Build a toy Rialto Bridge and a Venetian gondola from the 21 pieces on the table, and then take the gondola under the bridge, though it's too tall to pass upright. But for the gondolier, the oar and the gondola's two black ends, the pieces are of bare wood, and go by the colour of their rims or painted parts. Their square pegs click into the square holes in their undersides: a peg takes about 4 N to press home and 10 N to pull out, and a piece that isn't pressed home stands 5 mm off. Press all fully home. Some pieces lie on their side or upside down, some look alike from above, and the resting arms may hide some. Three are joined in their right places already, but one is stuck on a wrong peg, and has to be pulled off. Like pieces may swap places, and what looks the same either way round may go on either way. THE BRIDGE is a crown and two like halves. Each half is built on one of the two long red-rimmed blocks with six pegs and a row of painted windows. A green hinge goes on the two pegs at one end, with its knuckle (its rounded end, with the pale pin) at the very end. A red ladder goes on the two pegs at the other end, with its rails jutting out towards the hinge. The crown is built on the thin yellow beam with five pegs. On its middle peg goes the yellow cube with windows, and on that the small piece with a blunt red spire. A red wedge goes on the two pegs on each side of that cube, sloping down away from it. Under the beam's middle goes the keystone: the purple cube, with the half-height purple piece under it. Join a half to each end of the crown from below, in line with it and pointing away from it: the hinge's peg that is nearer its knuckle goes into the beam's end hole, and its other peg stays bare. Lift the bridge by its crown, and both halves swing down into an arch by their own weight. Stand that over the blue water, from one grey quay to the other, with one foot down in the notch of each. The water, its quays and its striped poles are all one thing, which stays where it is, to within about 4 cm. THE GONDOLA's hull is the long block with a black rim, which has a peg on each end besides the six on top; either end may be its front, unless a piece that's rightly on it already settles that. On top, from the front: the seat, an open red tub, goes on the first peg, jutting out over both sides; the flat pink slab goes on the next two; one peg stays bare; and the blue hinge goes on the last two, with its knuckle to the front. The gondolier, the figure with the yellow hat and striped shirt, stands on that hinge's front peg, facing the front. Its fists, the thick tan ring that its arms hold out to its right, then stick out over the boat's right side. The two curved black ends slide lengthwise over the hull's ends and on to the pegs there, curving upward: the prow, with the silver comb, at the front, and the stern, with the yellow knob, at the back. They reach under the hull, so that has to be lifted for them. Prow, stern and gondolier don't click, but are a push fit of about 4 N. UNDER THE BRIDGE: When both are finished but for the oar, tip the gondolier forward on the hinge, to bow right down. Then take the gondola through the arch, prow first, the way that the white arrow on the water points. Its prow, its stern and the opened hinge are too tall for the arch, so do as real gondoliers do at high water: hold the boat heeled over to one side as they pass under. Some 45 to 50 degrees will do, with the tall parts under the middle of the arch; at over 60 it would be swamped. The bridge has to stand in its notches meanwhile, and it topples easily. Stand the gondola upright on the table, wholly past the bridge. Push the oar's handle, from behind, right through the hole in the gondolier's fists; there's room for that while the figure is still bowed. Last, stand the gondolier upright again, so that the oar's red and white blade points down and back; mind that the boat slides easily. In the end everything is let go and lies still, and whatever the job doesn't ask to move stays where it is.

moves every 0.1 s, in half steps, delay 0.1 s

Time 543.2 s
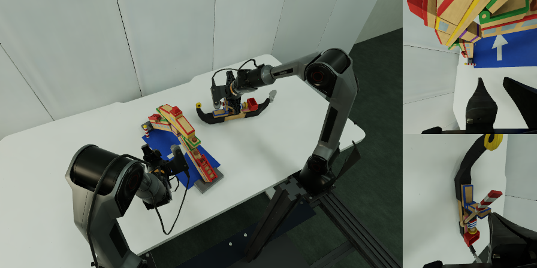C551 R528672438486581557482441579001 L464675366482552584540581458045

R508520493
R512522491496502495500
R514528487492502493500
R518534485490504492500
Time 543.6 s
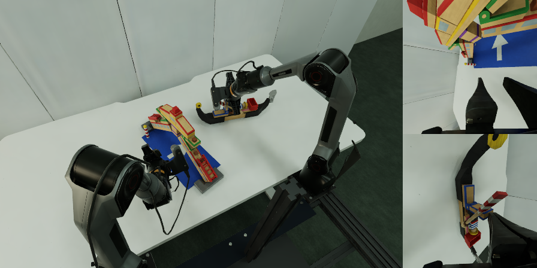C551 R528673438486581557482441579001 L464675366482552584540581458045

R519540483489504492500
R521540482489504492500
R522544480490504490500
R516542479489502492500
R510540478489502494500
R499540477489502494500
R488538473490502492500
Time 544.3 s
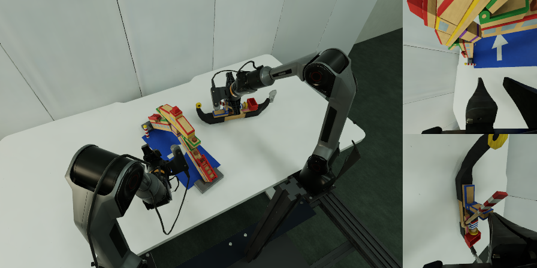C551 R528673438486581557482441579001 L464675366482552584540581458045

R479540472491504488500
R476544473492508486500
R480544478493512485500
R486540483495514484500
